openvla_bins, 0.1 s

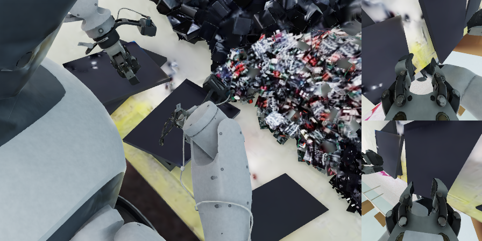R 7 7 946, -23 -7 97, 72 66 22, 45. L -128 -117 1010, 42 69 59, 28 51 -81, 39. Camera 987, 0 -42 -91

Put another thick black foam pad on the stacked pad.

110 118 132 127 125 129 93 117 116 135 128 128 132 80
